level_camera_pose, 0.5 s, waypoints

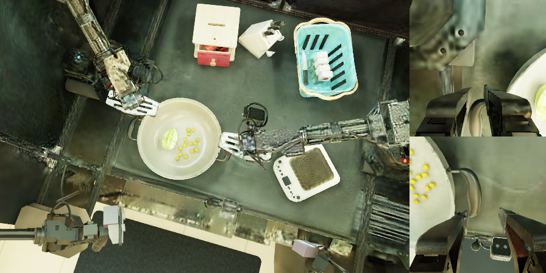R 90 976 183, -19 98 7, 94 20 -26, 39. L -229 1018 318, -7 100 2, 97 7 -24, 15. Camera 1088, -1 97 23, 100 1 0
R523744296481598507594520474039 L443754330493600502597507476015

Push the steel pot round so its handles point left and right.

L446755330509600499597491477026
